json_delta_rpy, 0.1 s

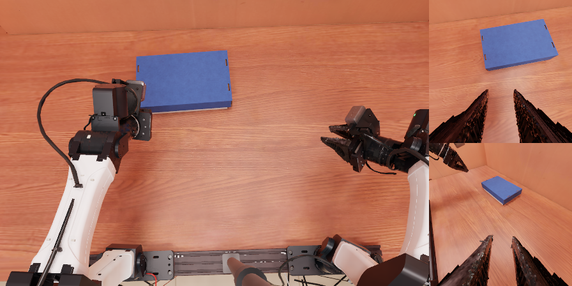R 274 -238 225, 53 68 -51, 79 -62 -1, 29. L 354 214 190, 60 -9 -80, -15 -99 -1, 40. Camera 38 30 885, 33 0 -95, -3 -100 -1

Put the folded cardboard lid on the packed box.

{"done": true}
